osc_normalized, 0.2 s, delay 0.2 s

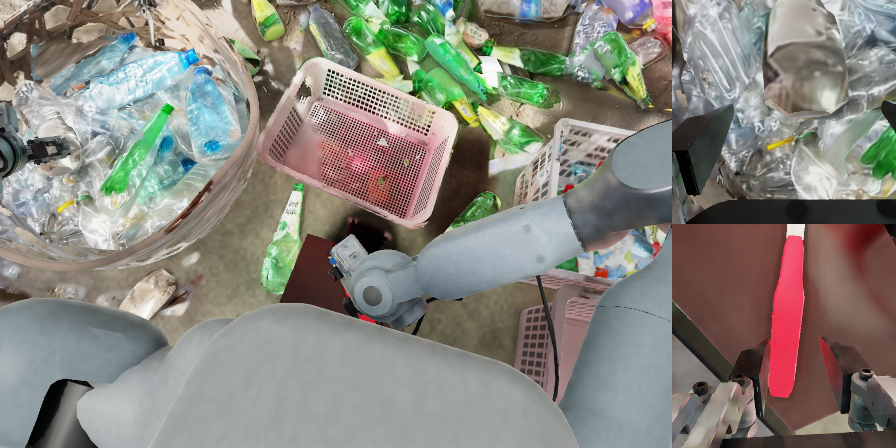R 177 -5 217, -2 5 -100, 80 -60 -5, 35. L 246 598 354, 25 25 -93, 56 -83 -7, 91. Camera 100 24 1209, 20 6 -98, 28 -96 0

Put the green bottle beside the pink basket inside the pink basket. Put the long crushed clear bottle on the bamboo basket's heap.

[0.105, -0.079, -0.002, 0.021, 0.005, 0.126, 0.28, -0.153, -0.074, 0.049, 0.000, -0.009, -0.096, -1.00]
